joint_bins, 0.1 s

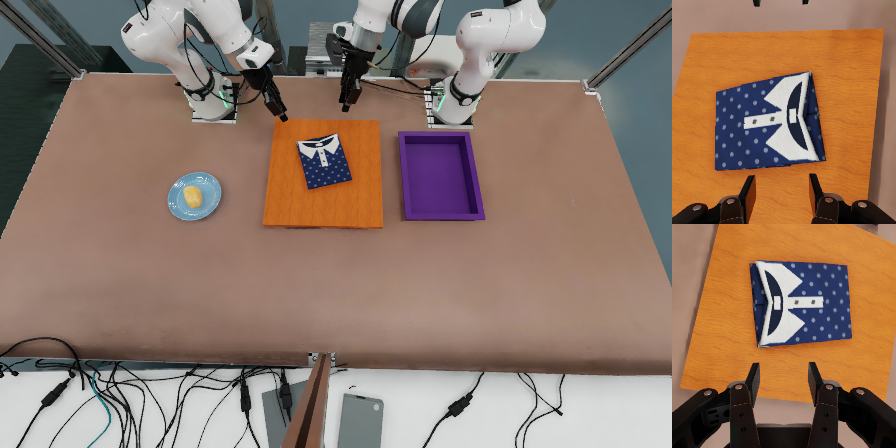R joints 52 -30 6 -163 13 158 -56, 233 -152 247, 17 36 -92, 95 19 25, 49. L joints 0 -40 -72 -145 -44 144 38, 194 44 248, 30 -28 -91, -95 -19 -26, 49. Camera 838 29 932, -32 -1 -95, -2 100 0

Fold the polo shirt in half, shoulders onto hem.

done
